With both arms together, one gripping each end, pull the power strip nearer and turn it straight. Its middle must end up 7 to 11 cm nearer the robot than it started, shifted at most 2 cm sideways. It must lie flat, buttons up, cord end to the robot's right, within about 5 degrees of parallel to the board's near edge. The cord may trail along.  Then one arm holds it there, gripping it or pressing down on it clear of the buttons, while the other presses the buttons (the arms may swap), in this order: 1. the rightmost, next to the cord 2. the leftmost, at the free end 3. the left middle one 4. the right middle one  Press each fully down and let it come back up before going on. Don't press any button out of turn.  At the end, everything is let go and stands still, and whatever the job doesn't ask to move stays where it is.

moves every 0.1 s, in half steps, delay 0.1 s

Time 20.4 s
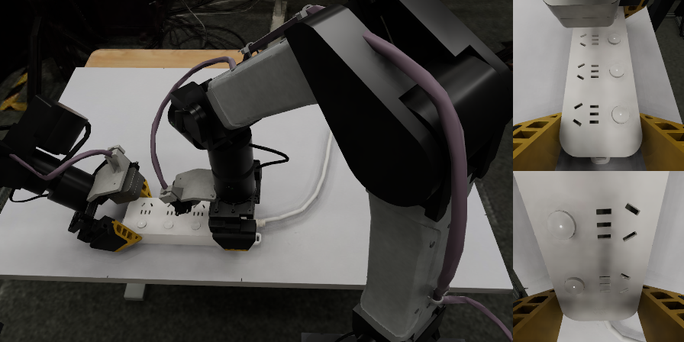C551 R491640337501600499505501600067 L454639339573568496494501400067

R508516488495510497490 L477534480487500509490
R508516488495510497490 L477534480487500509490
R508516488495510497490 L477534480488500511490
R508516488495510497490 L477534480487500509490
R508516488495510497490 L477534480487500509490
R508516488495510497490 L477534480488500511490
R508516488495510497490 L477534480488500511490
R508516488495510497490 L477534480488500511490
R508516488495510497490 L478534482487500509490
R508516488495510497490 L478534482487500509490
R508516488495510497490 L478534482488500511490
R508516488495510497490 L478534482488500511490
R508516488495510497490 L478534482488500511490
R508516488495510497490 L478534482488500511490
R508516488495510497490 L478534482489500509490
R508516488495510497490 L478534482489500509490
R508516488495510497490 L477534480488500511490
R508516488495510497490 L477534480487500509490
R508516488495510497490 L477534480488500511490
R508516488495510497490 L477534480488500511490
R508516488495510497490 L477534480488500511490
R508516488495510497490 L478534482488500511490
R508516488495510497490 L478534482488500511490
R508516488495510497490 L478534482488500511490
R508516488495510497490 L478534482489500509490
R508516488495510497490 L478534482489500509490
R508516488495510497490 L477534480488500511490
R508516488495510497490 L477534480488500511490
R508516488495510497490 L477534480488500511490
R508516488495510497490 L478534482488500511490
R508516488495510497490 L478534482488500511490
R508516488495510497490 L478534482488500511490
R508516488495510497490 L478534482488500511490
R508516488495510497490 L478534482489500509490
R508516488495510497490 L478534482489500509490
R509516486495510497490 L477534480488500511490
R508516488495510497490 L477534480487500509490
R508516488495510497490 L477534480487500509490
R508516488495510497490 L477534480488500511490
R508516488495510497490 L477534480488500511490
R502500499498506501490 L477534480488500511490
R492484509502502506490 L478534482488500511490
R491480511502504506490 L478534482488500511490
R489478512504504507490 L478534482488500511490
R486452515505504509521 L478534482489500509490
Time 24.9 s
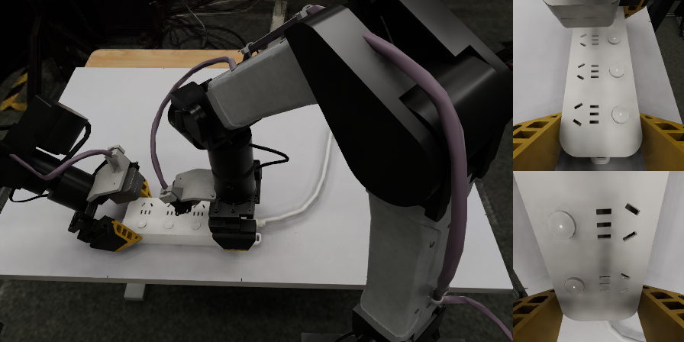C551 R491640337501600499505501600067 L454639339573568496494501400067

R485426519508504512521 L478534482489500509490
R492404534514518519520 L477534480488500511490
R500394551521532527508 L477534480488500511490
R529420573525552531500 L477534480488500511490
